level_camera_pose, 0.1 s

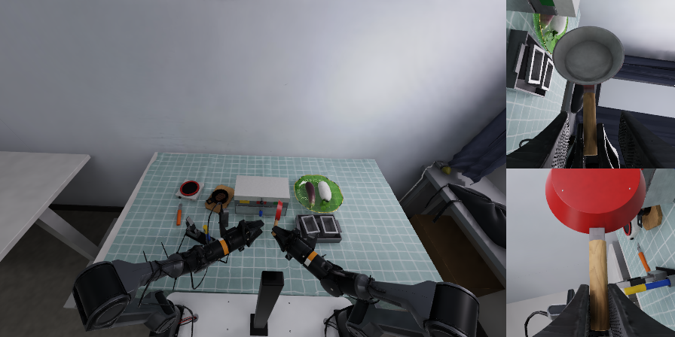R 97 656 337, -69 11 72, -3 98 -19, 13. L 36 650 348, 83 14 54, 7 -99 16, 36. Camera 865, 2 71 70, 100 -2 0
R524664334431511572497598481013 L509663337583514554507401516036

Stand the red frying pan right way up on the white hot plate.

R524663334431510572496598482000 L512661336585512552504402517037
